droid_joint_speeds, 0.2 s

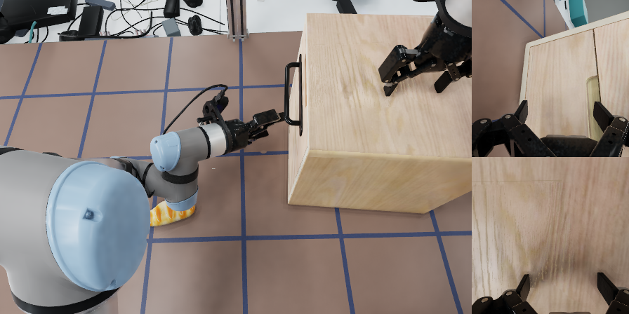R joints 82 -90 91 -92 -91 -9, 514 -318 331, 1 0 -100, 2 -100 0, 88. L joints -103 -134 -112 33 46 -52, 582 -93 116, 43 -81 -39, -4 -45 89, 88. Camera 175 -15 793, 42 4 -91, -1 -100 -5

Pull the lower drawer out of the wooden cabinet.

[0.00, 0.00, 0.00, 0.00, 0.00, 0.00, 0.00, -0.01, -0.01, 0.01, 0.01, 0.01, -0.01, 0.00]
